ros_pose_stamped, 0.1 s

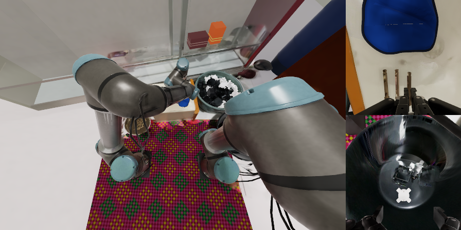R 227 -571 94, -1 0 -100, 100 -8 -1, 87. L 644 -48 31, 25 -2 -97, -3 100 -3, 7. Camera 67 9 747, 38 1 -93, 2 -100 -1
right_pose: {position: {x: 0.2272, y: -0.5710, z: 0.0940}, orientation: {x: -0.736, y: -0.677, z: 0.004, w: 0.001}}
right_gripper: {position: 0.0874}
left_pose: {position: {x: 0.6436, y: -0.0478, z: 0.0308}, orientation: {x: -0.018, y: 0.991, z: -0.012, w: 0.128}}
left_gripper: {position: 0.0066}

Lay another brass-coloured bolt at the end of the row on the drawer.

right_pose: {position: {x: 0.2273, y: -0.5712, z: 0.0941}, orientation: {x: -0.736, y: -0.677, z: 0.004, w: 0.001}}
right_gripper: {position: 0.0875}
left_pose: {position: {x: 0.6445, y: -0.0475, z: 0.0249}, orientation: {x: -0.019, y: 0.991, z: -0.011, w: 0.129}}
left_gripper: {position: 0.0000}
